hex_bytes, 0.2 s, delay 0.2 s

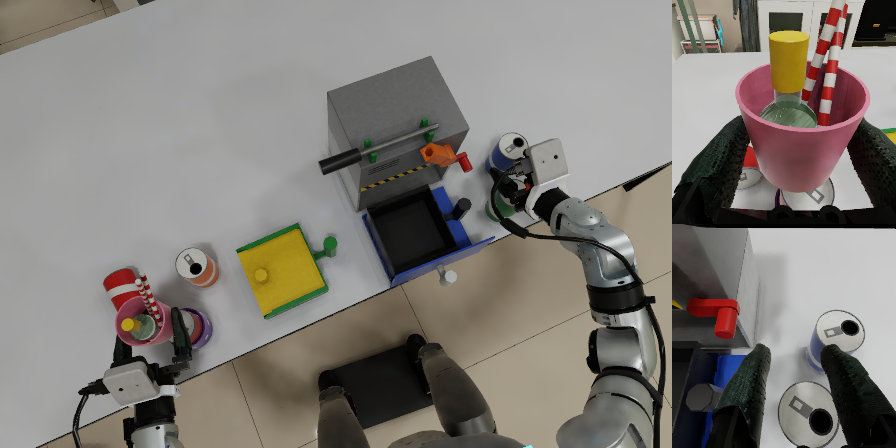R 278 740 320, -32 56 76, 93 3 37, 36. L -262 703 70, -24 17 95, 97 -3 25, 62. Camera 869, 0 96 29, 100 0 0

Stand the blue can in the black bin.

7DC88683F7677D484F8187266CE8099088107C4B6E
